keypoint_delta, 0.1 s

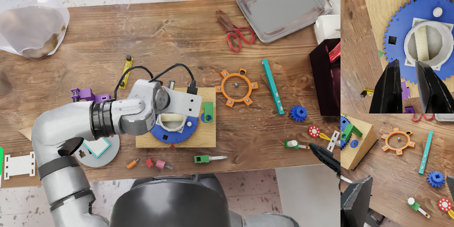R 355 533 78, -44 58 68, 87 8 49, 80. L 2 596 178, 27 94 21, -18 26 -95, 17. Camera 737, 0 97 24, 100 0 0

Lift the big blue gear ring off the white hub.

L524500524482502504486505494
